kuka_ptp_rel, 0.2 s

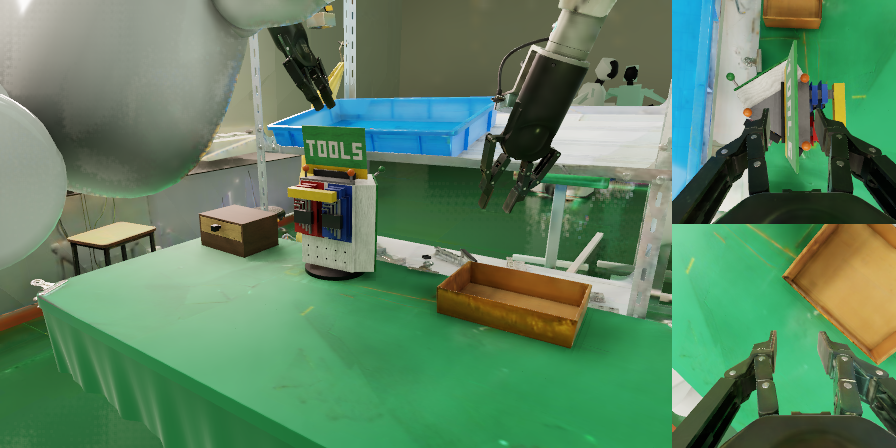R joints 162 -28 -140 58 -48 -88 41, 336 -385 240, 8 32 -95, 61 -77 -20, 39. L joints -152 74 104 -35 42 96 -25, 447 20 391, 5 -50 -86, -100 -1 -5, 43. Camera -435 -534 422, 82 49 -28, 51 -86 0

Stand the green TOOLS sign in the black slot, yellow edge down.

R: GRIP(40.0)
L: PTP_REL {A1 -0.60, A2 -2.05, A3 0.08, A4 -1.85, A5 0.11, A6 0.19, A7 0.08}
L: GRIP(44.0)
